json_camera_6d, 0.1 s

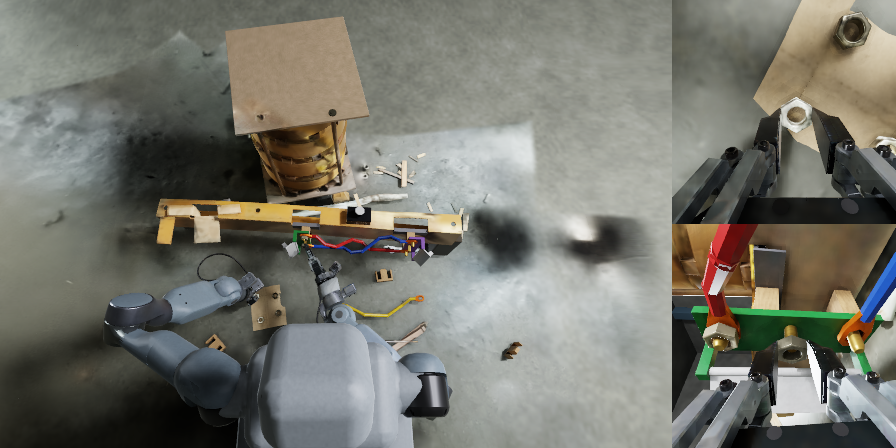R -109 87 1318, -45 -81 39, 14 36 92, 25. L -342 307 1497, 12 26 96, 64 72 -28, 24. Camera 1546, 1 -36 -93
{"right": {"position": [-0.109, 0.087, 1.318], "rotation": [0.883, -0.466, 0.052, 0.137, 0.364, 0.921], "gripper": 0.025}, "left": {"position": [-0.342, 0.307, 1.497], "rotation": [0.757, -0.649, 0.079, 0.642, 0.715, -0.276], "gripper": 0.024}}

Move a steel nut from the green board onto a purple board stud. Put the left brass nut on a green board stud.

{"right": {"position": [-0.111, 0.095, 1.314], "rotation": [0.882, -0.468, 0.055, 0.135, 0.363, 0.922], "gripper": 0.012}, "left": {"position": [-0.343, 0.299, 1.493], "rotation": [0.756, -0.650, 0.071, 0.642, 0.718, -0.267], "gripper": 0.011}}
